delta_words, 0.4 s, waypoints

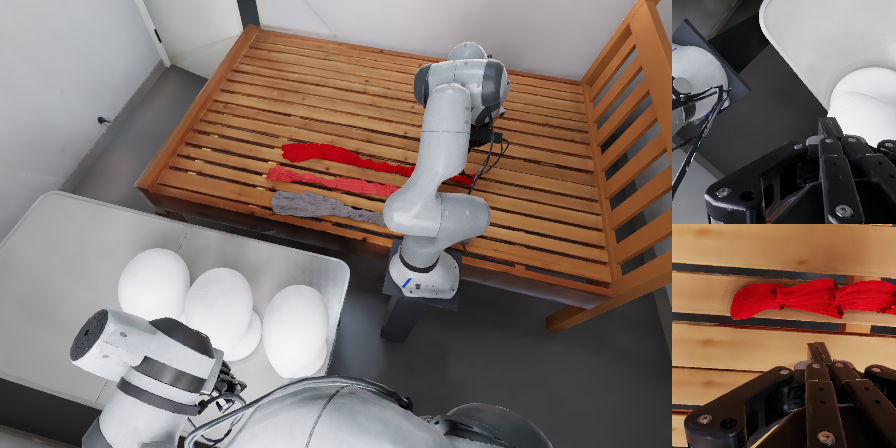R 554 1106 1022, 0 100 0, -98 0 19, 0. L -195 781 83, 37 93 -9, -53 28 80, 0. Camera 1290, 0 86 51, 100 0 0

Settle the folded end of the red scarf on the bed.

R left 8 up 26 near 12 tipaway 0 open 40 L left 2 up 11 near 6 open 40
